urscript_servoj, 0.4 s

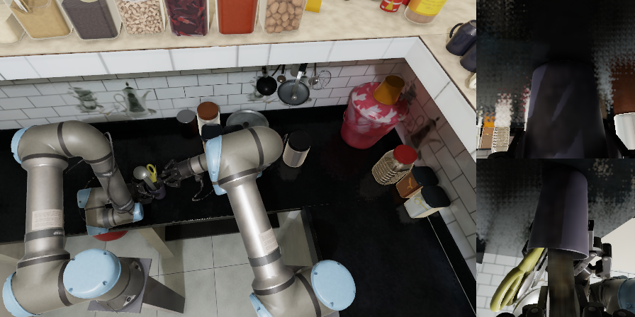R joints 114 -23 95 -186 -26 -253, 445 294 159, -21 88 -42, -95 -29 -14, 27. L joints 106 -13 122 -221 -150 -116, 441 338 70, 43 -76 -48, 87 50 0, 73. Camera -103 -50 1199, 55 0 -84, 4 -100 3
servoj([1.9895, -0.4086, 1.6580, -3.2427, -0.4560, -4.4167]) # right
rq_move(175) # right
servoj([1.8585, -0.2342, 2.1314, -3.8582, -2.6146, -2.0251]) # left
rq_move(42) # left

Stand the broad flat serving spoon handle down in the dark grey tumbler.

servoj([1.9895, -0.3962, 1.6529, -3.2490, -0.4554, -4.4148]) # right
rq_move(255) # right
rq_move(157) # left
